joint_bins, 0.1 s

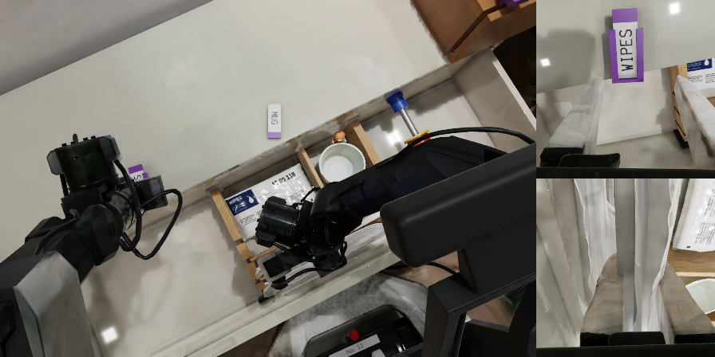R joints 54 143 -104 31 -25 -48, 240 32 -36, -3 -2 -100, 100 9 -3, 21. L joints -7 98 -69 4 1 3, 430 271 88, 31 -9 -95, -15 -99 4, 56. Camera 251 119 762, 17 -7 -98, -40 -92 0

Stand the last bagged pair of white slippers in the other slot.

128 128 128 128 128 128 0 126 129 127 127 134 127 144
